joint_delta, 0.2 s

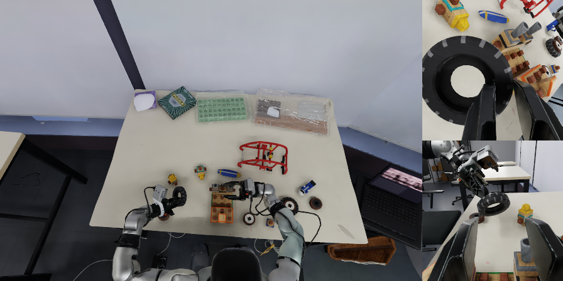R joints -73 -33 99 47 109 -36 75, 319 17 146, -3 100 9, 100 4 -5, 42. L joints -14 82 -7 3 -89 46 -41, 281 197 114, 48 -74 -47, -44 -66 61, 16. Camera 71 60 1021, 48 2 -88, 4 -100 0

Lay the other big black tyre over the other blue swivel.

R513513417518429540499499 L520420517457542387384484
